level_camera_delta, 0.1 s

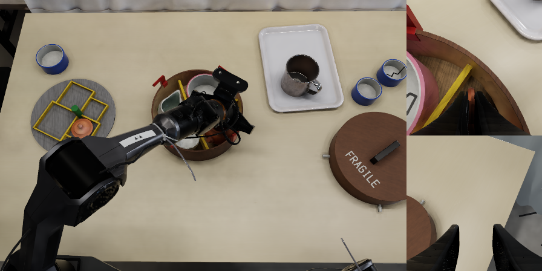R 461 606 69, 66 69 30, 43 -2 -90, 31. L 55 793 387, 33 83 46, 82 -1 -57, 8. Camera 849, -1 93 37, 100 1 0

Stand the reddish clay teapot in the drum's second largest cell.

R506485514501496498499 L500500500500500500515
